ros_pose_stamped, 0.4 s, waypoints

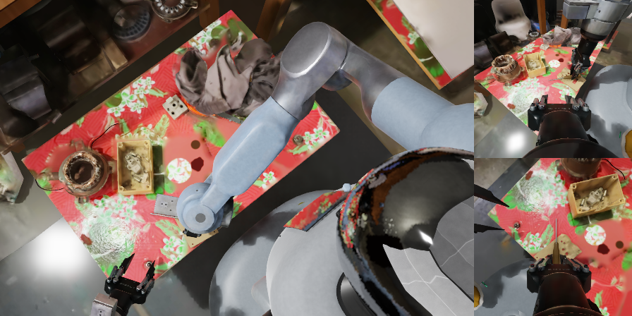R 274 139 23, 9 9 -99, 67 -74 -1, 21. L 265 284 89, 37 -55 -75, -83 -56 -1, 49. Camera 113 129 1287, 17 -13 -98, -62 -78 0
right_pose: {position: {x: 0.2742, y: 0.1388, z: 0.0226}, orientation: {x: -0.931, y: -0.358, z: -0.059, w: 0.027}}
right_gripper: {position: 0.0205}
left_pose: {position: {x: 0.2647, y: 0.2841, z: 0.0888}, orientation: {x: 0.824, y: -0.441, z: 0.316, w: 0.165}}
left_gripper: {position: 0.0487}

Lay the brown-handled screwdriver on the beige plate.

right_pose: {position: {x: 0.2778, y: 0.1364, z: 0.0217}, orientation: {x: -0.932, y: -0.357, z: -0.061, w: 0.025}}
right_gripper: {position: 0.0000}
left_pose: {position: {x: 0.2646, y: 0.2840, z: 0.0886}, orientation: {x: 0.824, y: -0.440, z: 0.316, w: 0.165}}
left_gripper: {position: 0.0500}
